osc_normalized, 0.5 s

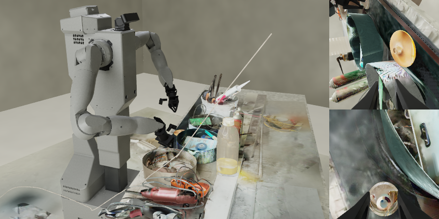R 411 -46 47, 20 50 -85, 92 -38 0, 35. L 326 311 150, 44 -73 -52, -27 45 -85, 21. Camera 976 -1649 907, -33 88 -34, 94 35 0

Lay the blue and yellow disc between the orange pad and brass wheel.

[0.037, -0.184, 0.537, -0.141, -0.082, 0.004, 0.20, 0.000, 0.000, 0.000, 0.000, 0.000, 0.000, 0.50]
